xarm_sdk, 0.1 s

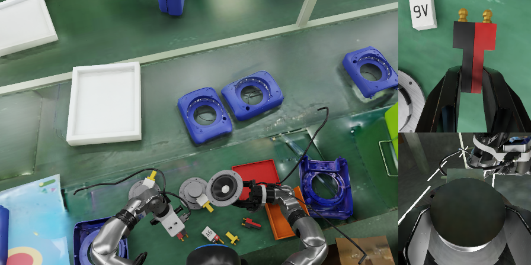R 282 -77 187, 9 99 6, -97 7 21, 52. L 207 104 97, -35 -34 -87, -58 81 -8, 16. Camera 47 34 1167, 42 -2 -91, -6 -100 0
right.set_servo_cartesian([281.6, -76.6, 187.4, 74.3, 77.2, 159.7])
right.set_gripper_position(538)
left.set_servo_cartesian([207.1, 104.2, 97.4, -174.8, -28.8, -147.0])
left.set_gripper_position(163)

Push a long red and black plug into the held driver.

right.set_servo_cartesian([281.6, -76.6, 187.3, 74.2, 77.3, 159.6])
right.set_gripper_position(110)
left.set_servo_cartesian([233.2, 95.5, 113.1, -174.5, -32.5, -135.2])
left.set_gripper_position(0)
